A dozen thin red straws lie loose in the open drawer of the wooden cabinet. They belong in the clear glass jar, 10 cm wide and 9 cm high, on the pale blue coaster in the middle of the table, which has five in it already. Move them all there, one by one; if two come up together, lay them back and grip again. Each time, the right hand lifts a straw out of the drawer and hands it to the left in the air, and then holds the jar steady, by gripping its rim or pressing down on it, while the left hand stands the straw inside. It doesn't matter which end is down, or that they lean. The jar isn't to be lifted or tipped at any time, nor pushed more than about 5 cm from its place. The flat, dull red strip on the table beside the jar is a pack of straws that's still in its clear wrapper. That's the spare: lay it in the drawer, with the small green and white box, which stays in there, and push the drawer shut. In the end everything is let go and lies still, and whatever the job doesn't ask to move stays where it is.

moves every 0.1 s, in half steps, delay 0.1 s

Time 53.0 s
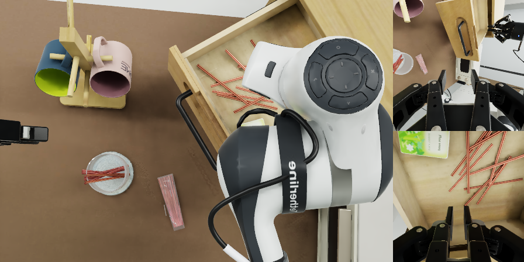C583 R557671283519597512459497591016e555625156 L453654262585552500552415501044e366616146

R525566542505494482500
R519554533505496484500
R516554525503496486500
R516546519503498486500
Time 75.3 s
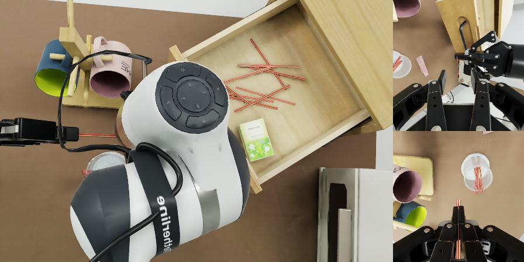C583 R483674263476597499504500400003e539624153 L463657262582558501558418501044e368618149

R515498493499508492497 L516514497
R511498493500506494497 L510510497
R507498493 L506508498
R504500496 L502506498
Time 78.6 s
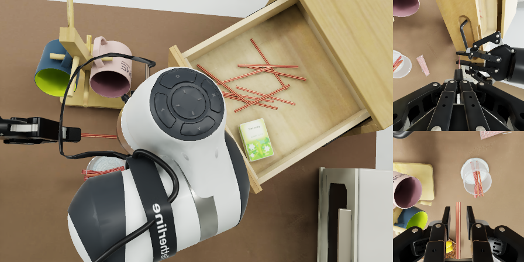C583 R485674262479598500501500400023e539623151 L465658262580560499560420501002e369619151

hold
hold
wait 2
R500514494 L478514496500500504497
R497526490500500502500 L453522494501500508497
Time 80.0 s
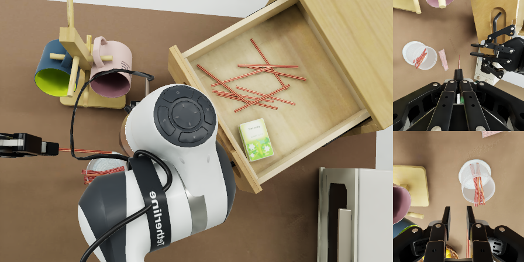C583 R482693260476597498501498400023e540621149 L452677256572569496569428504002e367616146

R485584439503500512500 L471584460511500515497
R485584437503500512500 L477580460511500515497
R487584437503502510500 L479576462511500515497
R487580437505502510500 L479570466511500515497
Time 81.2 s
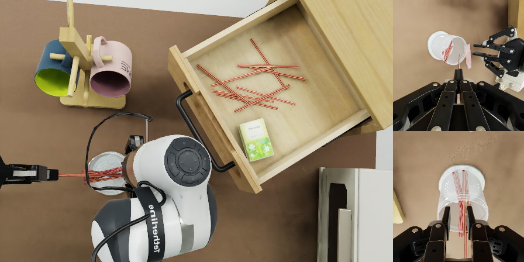C583 R478721249468595498501498400023e540619145 L446700246563578497578437504002e367614140

R497520482504500506500 L496498500512500503497
R497520484 L496498500510500503497
R495520486 L496498500510502501497
R495520486 L496498498508502501497
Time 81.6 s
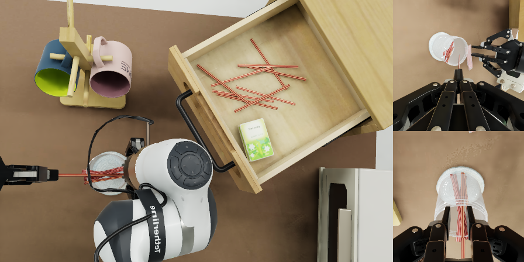C583 R479724248467595498502499400023e540619145 L446700246562578499578438503002e367614139

R495514488 L496500498
R495510490
R493506491
R493506491
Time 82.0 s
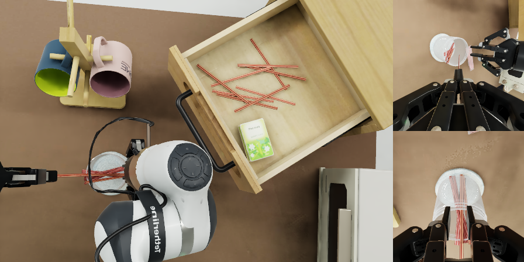C583 R479725247467595498502499400023e540619145 L446700246562579500579438501002e367614138

R493506491
R495506490
R497504490
R501500492
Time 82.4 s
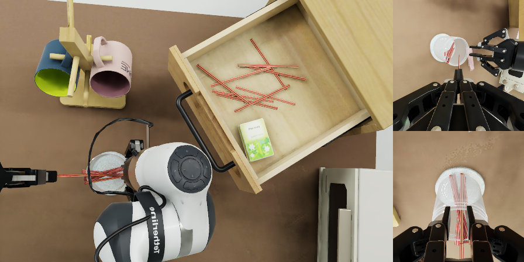C583 R478726247466594499501500400023e540619145 L446700245562579500579438500002e367614138

R504496494
R504492496
R504492496
R502494498
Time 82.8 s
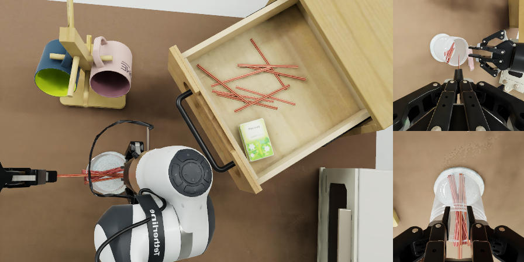C583 R478726246466594500501500400023e540619144 L446700245562579500579438500002e367614138

hold
hold
hold
hold
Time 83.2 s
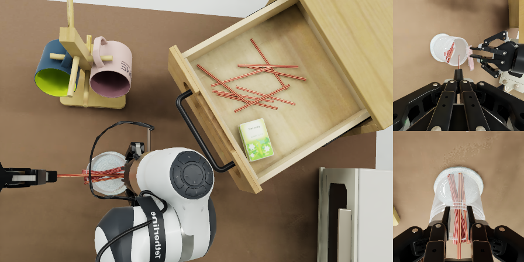C583 R478726246466594500501501400023e540618143 L446700246562579500579438501002e367614138

hold
hold
hold
hold
L502498502
L502496502
L502496502
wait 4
R500510500
R502520498
R502526496 L510516499
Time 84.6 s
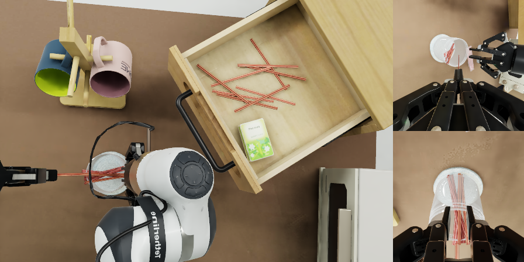C583 R478726246466594500501500400023e540619143 L446700246562579501579438500002e367614139

R504532494 L520532498
R504524496 L532558499
R502520496 L542576503
R502518496 L537570505
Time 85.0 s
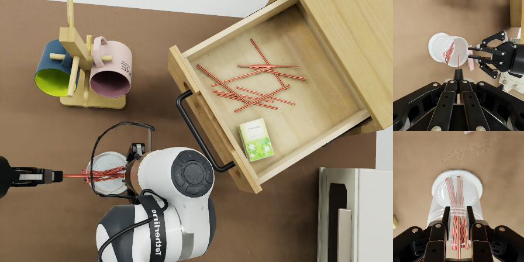C583 R478728246466594499501500400023e540619144 L449704246562578499578438501002e368615141

R502518496 L538576503
R502518496 L542578503
R502518496 L532558501
R502518494 L528550500
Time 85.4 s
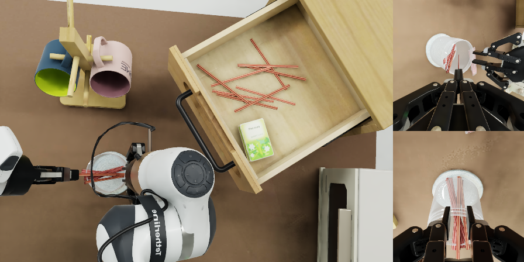C583 R478728246466594500501500400023e540619144 L454715246562578498578438502002e370617147

R502518494 L524542502
R502518494 L516528503506500502514
R502518494 L510518503506500502511
R502518494 L506508502506500502511
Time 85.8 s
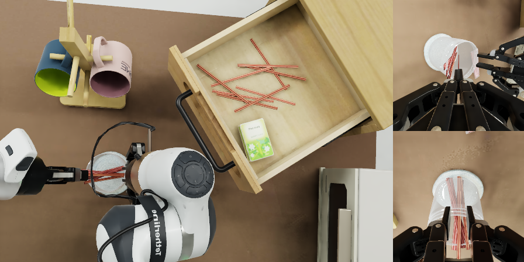C583 R478728246466594500501500400023e540619144 L457721246562578498578438502007e372619150

R502518494 L504504502
R502518494 L504502502
R502518494 L504502500
R502518494 L500504498
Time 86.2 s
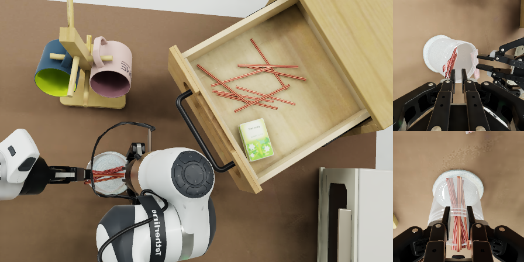C583 R478728246466594500501500400023e540619144 L458721246562578500578438501013e372619150

R502518494 L496504498
R502518494 L494504498
R502518494 L494504498
R502518494 L484484499
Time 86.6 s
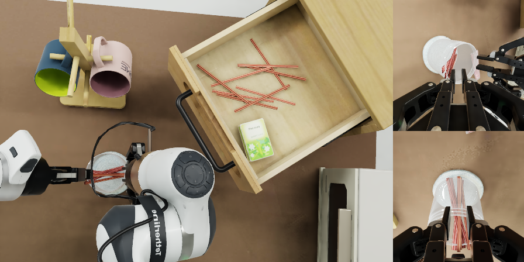C583 R478728246466594500501500400023e540619144 L458722246562579500579438500013e372619150

R502518494 L474464498
R506492494 L464432501500500494500
R508466495 L456404500499502488500
R514424499 L458382501497502482500
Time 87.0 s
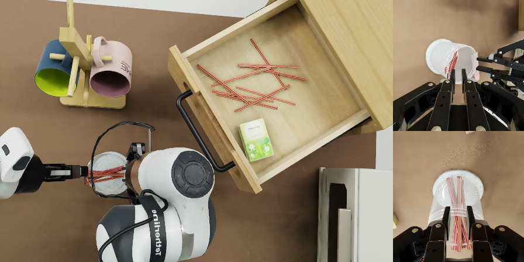C583 R478728246465594500501500400023e540619144 L456718248562578502578437501013e371618148

R522382502 L462372503496504480500
R532346503 L475370508496504480508
R541328507 L485372511496504480508
R549324506498502496500 L493376517496504480513
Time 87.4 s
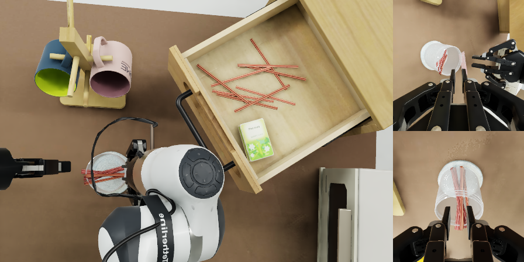C583 R479715247464593501502501400023e542617140 L451701251569572503572431501017e368615143

R551330508496504494500 L495378518496504480506
R551336510497500492500 L494380521494504480511
R551340512497496488500 L494378521494504480506
R553342516499490486500 L494378521494504480511
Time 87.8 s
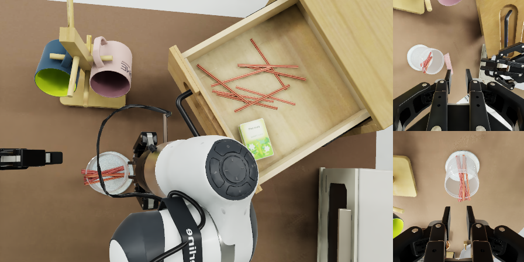C583 R485690249463593501504502400023e545614135 L450683255576564504565424500029e367615141

R556344520499486484500 L494378521494504480506
R572354528499484484500 L494378521492504481512
R588364541499482484500 L494378523492504481507
R598402550499484486500 L493400519491502485506
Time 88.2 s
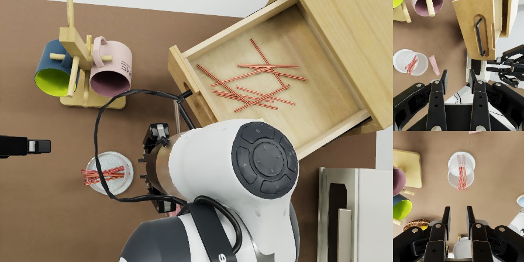C583 R492667250467594499511503401023e546615136 L450666259583556504556417498041e365615141

R601434556499484486500 L495424516489502489500
R599456554499486488500 L497444512489502491500
R572472542499490488500 L499464508490504495500
R573482540499490488500 L496478504490504497500
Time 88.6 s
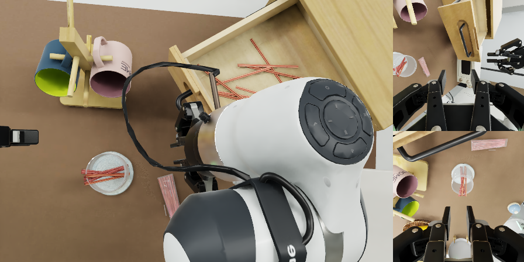C583 R506656256470595497519503402023e547618144 L449654261586551504551414497044e365615142

R579488538499488488500 L496488502490504499500
R594490541499486488500 L496492500490502499500
R579492534499490488500 L496494498490502499500
R579504536499490488500 L496492496490502499500
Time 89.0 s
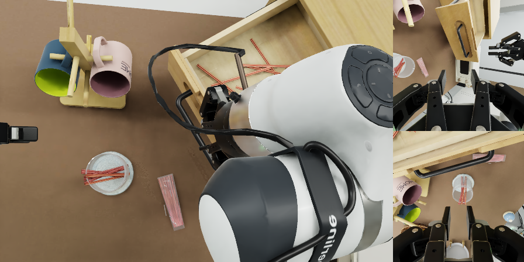C583 R516655261472596496525503403023e549622152 L450653262587550503550413497044e365615143

R577516538499490488500 L496494498492502501500
R584524542499488486500 L498496500
R569518533499490488500
R557534532499490488500
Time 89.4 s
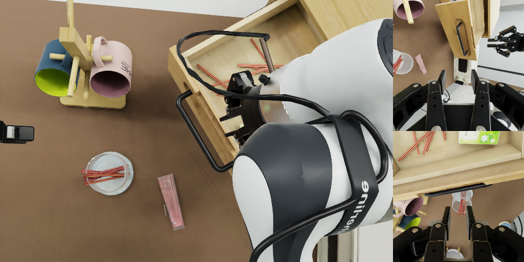C583 R526659267475597495530503405023e551627159 L449652262587549501549413500044e365616144

R547550530499490488500 L500504498
R545564531499488486500 L498504498
R536550525501492488500 L496504498
R526558526503492488500
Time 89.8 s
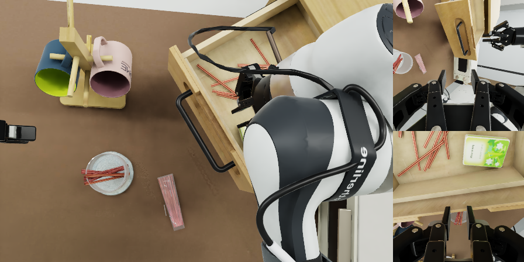C583 R531667271477597492536501407023e552631164 L449652262587549500549413501044e365616145

R520564524503490488500
R516578521503488486500
R513564513503490488500
R509562509501494488500
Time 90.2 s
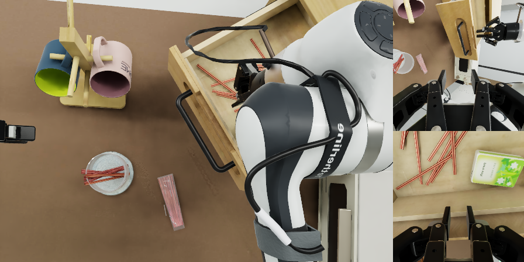C583 R533677276479597492541501409023e552634166 L449652262587550500550413500044e365616145

R510556505501496488500
R512550505503498490500
R512546505503498490500
R512538501501500490500
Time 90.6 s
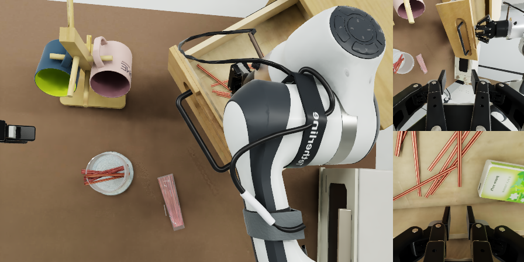C583 R532688278480598492543501410023e552634166 L449652262587550500550413500044e365616145

R512528497501500490500
R512522497501500490500
R512518497503500490500
R514516497503500490500
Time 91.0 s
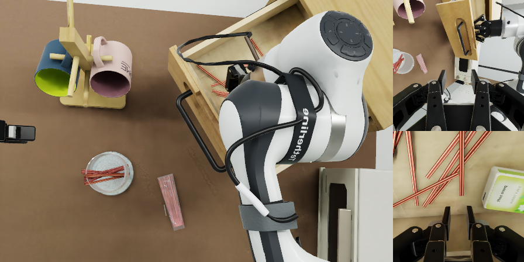C583 R532693278480598491543501410023e552634166 L449652262587550500550413500044e365616145

R514514497503500490500
R514512495501500490500
R514508495501500490500
R514502495503500490500
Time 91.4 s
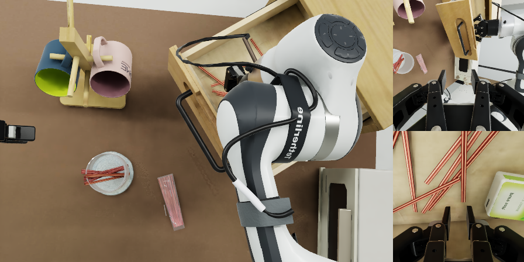C583 R532695279480598491543501410023e551634166 L449652262587550500550413500044e365616145

R514498495503500490500
R514496495503500490500
R513494493503500490500
R513492493503500490500
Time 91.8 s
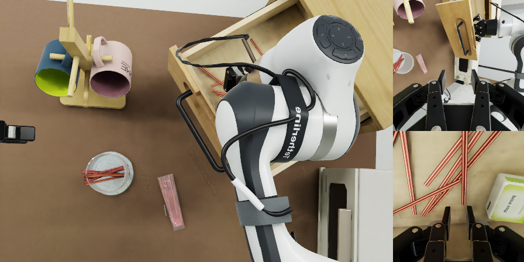C583 R533696279481598492543501410023e551634166 L449652262587550501550413500044e365616145

R511492491501500492500
R507492491
R506496496
R504500498
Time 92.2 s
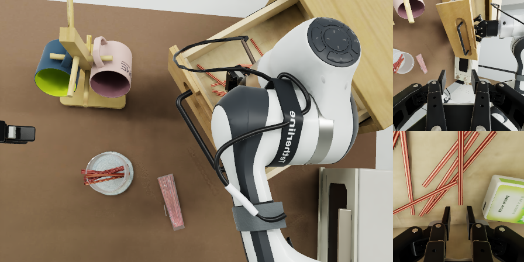C583 R534695278484598492544500410023e551633165 L449652261587550500550413500044e365616145

hold
hold
hold
hold
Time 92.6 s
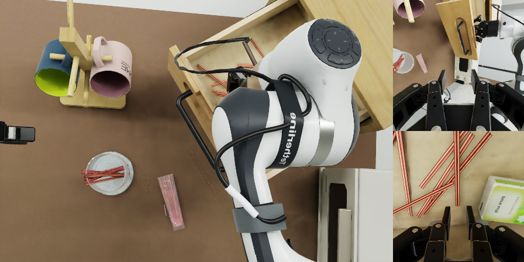C583 R534695278485599492543499410023e551632165 L449652261587550500550413500044e365616144

R498500504
R498500502
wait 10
R498508502
R498516502
R498524502
R498532500
R498526498500500502476
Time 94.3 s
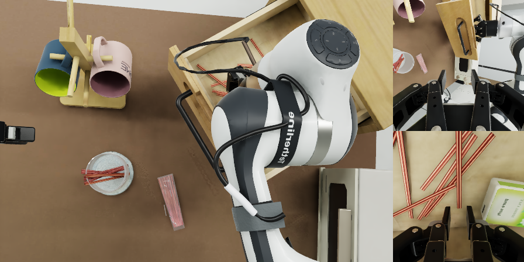C583 R534697278485599493543500410023e551632165 L449652261587550500550413500044e365616144

R498516496500500502476
R500508496500500502477
R500508494498500502493
R498508494
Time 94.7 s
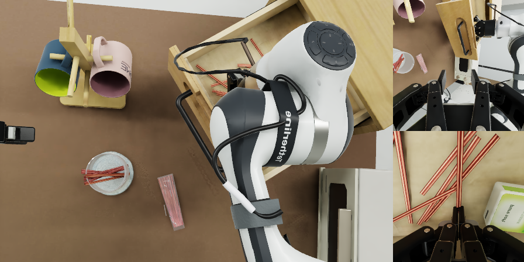C583 R534699279485599493543500410003e551632165 L449652261587550500550413500044e365616144

R498508494
R498508494
R500508494
R500508494
R498506494
R500508494
R499478492
R499448490
R499418484500490504497
R500392478502482506497
R500396478502480506497
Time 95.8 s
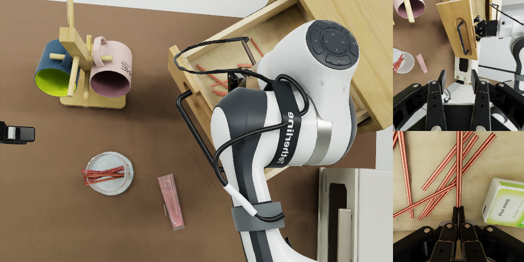C583 R534695278485599493544501410003e551632164 L449652261587550500550413500044e365616144

R502394474505472508497
R504396472505466510497
R504404474505466512497
R494402470507464511497
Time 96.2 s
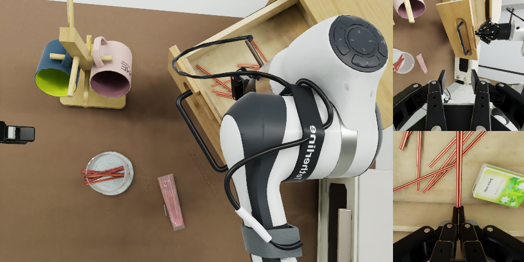C583 R534681275483598495554505416003e551630162 L449652261586550501550414500044e365616144

R483400467507460511497
R479410468507464509497
R459418467507462509497
R443428468509460509497
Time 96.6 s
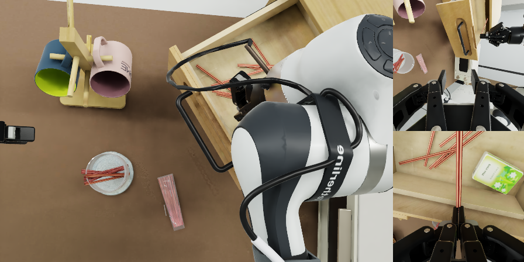C583 R531670272479598496567511426003e552628160 L449652261586550501550414500044e365616144

R441442471507464509497
R462458477515428509497
R484470481523392506497
R501478486531364506497
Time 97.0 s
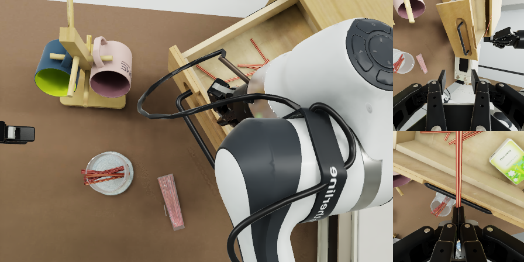C583 R523663269476597497583519447003e551627158 L449652261586550501550414500044e365616144

R511482489535352505497
R517484493536352503497
R518486495528388502497
R516486497530386502497
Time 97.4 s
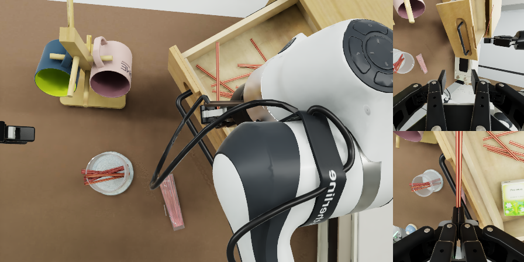C583 R522663268474597496595526515003e551627158 L449652261586550501550414500044e365616144

R514488497532374501497
R514488499538358503497
R486488495534384503497
R457486491529416506497
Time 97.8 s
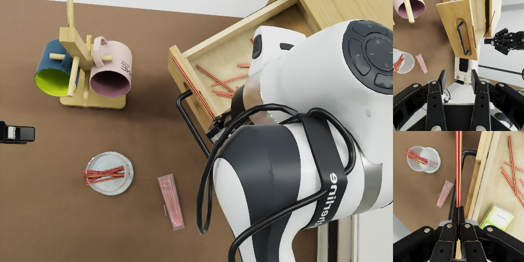C583 R521662268474596494567522571003e552626158 L449652261586550501550414500044e365616144

R447486488520444504497
R434488483518454503497
R428494482518458505497
R437496485516464505497
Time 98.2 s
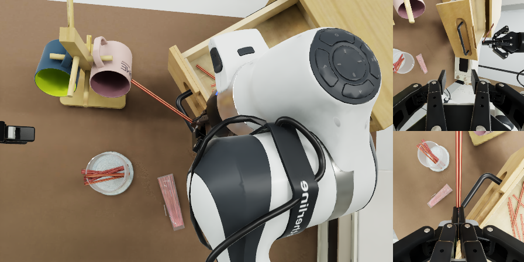C583 R509662267472596496538515591003e551625156 L449652261586550501550414500044e365616144

R434506483516466505497
R432514483517464507497
R441514485515468507497
R443522485515468507497 L512506501
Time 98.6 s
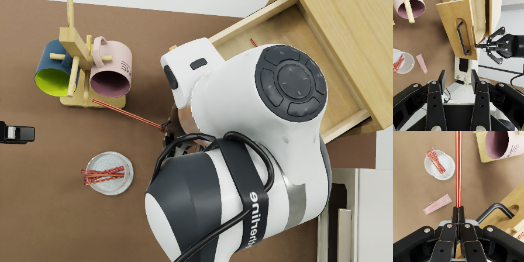C583 R497666265469595497522511597003e549623153 L449652261586550501550413500044e365616144

R449524488517468507497 L522512500
R455524490517470507497 L528516500
R471514490512478505497 L526514500
R479508492512482503497 L528516502
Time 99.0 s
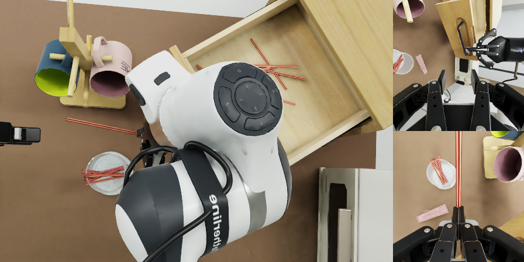C583 R489671264467594497510506599003e547622152 L451654261586550501550414500044e365616144

R486504495510484503497 L530516504
R486502495510484503497 L531516506
R488500497510486503497 L528516504
R494494498508490503497 L526514504
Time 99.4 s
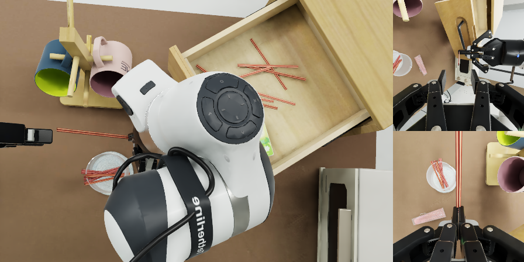C583 R485675263467594498503504600003e547622150 L455656261586551501551414500044e366616145

R500488500506492504497 L522512504
R504482502506494504497 L522510504
R504480504506496504497 L522510504
R506480504506496502497 L520508504
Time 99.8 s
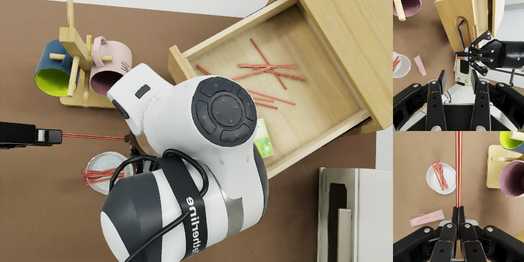C583 R484676262466594498501503600003e547621150 L458658261586551501551414500044e367616146

R506480502506496502497 L516506505
R506482502 L512502505
R506488502 L508500505
R506494502 L506500504
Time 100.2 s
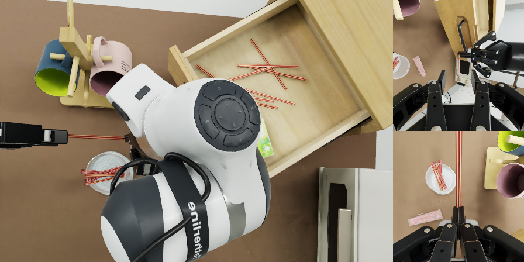C583 R485673262466594500499500600003e547621149 L459659261586551501551414500044e367617146

L506500504
L506500504
L506500504
L504500504
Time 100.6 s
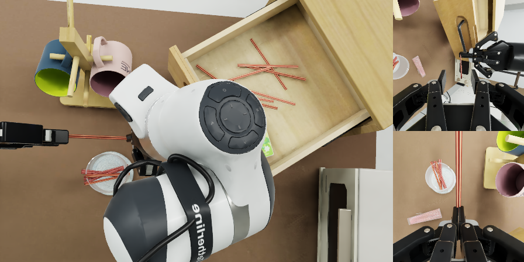C583 R485673262466594500499500600003e547620149 L460659261586551501551414500044e367617147

L502498504
L500496504
L498496504
L498496504
L498496502
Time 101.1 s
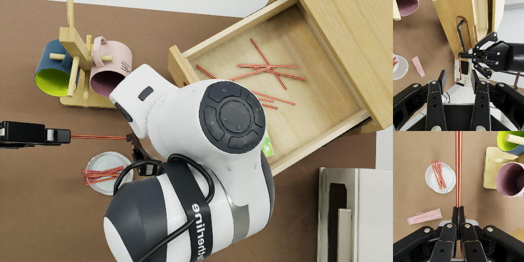C583 R485674262466594500499500600003e547620149 L460659261586550501550414500044e367617147

hold
hold
hold
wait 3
L500502498498500500460
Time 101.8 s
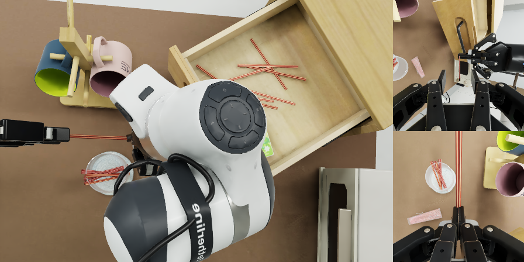C583 R485674262466594500499500600003e547620149 L460658262587550501550413500044e367617147

L500502498498500500460
L500502498498500500460
L500500498498500500472
L500500498498500500486
